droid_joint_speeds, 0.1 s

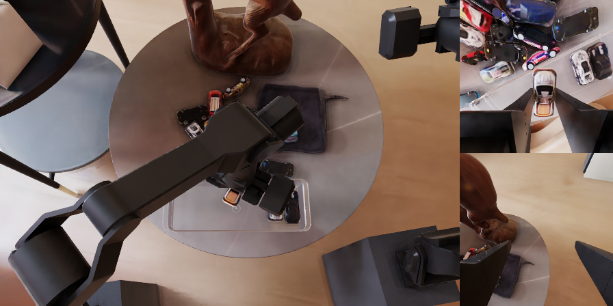R joints 0 69 73 -43 -1 0, 351 -305 284, 77 2 -63, 2 -100 -1, 86. L joints -58 113 89 -67 0 -21, 192 -2 72, -1 0 -100, -60 -80 0, 23. Camera 15 40 748, 34 -6 -94, -17 -99 0

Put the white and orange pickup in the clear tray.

[0.00, 0.00, 0.00, 0.00, 0.00, 0.00, 0.00, -0.28, 0.13, 0.10, -0.01, 0.00, -1.52, 1.00]
